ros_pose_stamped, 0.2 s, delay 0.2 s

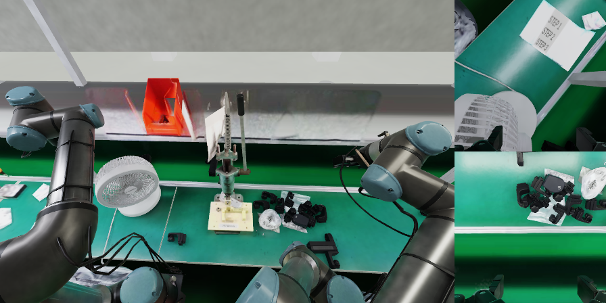R 375 -387 425, 49 1 -87, 0 100 1, 88. L 407 689 399, 14 13 -98, 75 64 19, 88. Camera -102 28 963, 70 5 -71, 5 -100 -2
right_pose: {position: {x: 0.3750, y: -0.3872, z: 0.4249}, orientation: {x: 0.002, y: 0.967, z: 0.006, w: 0.253}}
right_gripper: {position: 0.0876}
left_pose: {position: {x: 0.4074, y: 0.6894, z: 0.3988}, orientation: {x: 0.417, y: 0.904, z: 0.087, w: 0.034}}
left_gripper: {position: 0.0876}

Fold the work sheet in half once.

left_pose: {position: {x: 0.3492, y: 0.8214, z: 0.3601}, orientation: {x: 0.542, y: 0.839, z: 0.042, w: -0.002}}
